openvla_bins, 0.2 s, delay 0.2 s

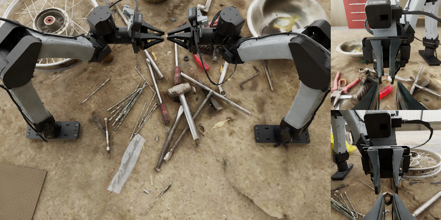R 20 -249 667, -100 -2 3, 3 -95 31, 12. L -18 -250 666, 100 2 -1, -2 96 -28, 22. Camera 767, -1 -29 -96

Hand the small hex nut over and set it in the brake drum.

128 128 128 128 128 128 19 128 128 128 128 128 128 56
